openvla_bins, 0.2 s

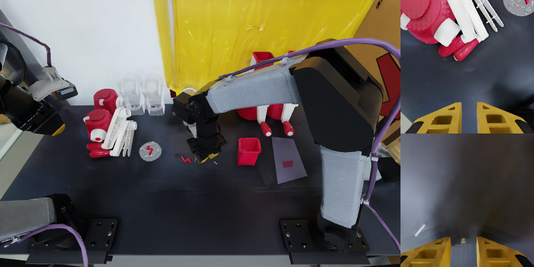R 20 77 597, 2 64 77, 88 -37 29, 17. L -347 -16 442, 15 45 88, 81 45 -37, 8. Camera 526, 1 -63 -78

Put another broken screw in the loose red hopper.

128 127 128 128 128 128 47 128 128 128 128 128 128 21
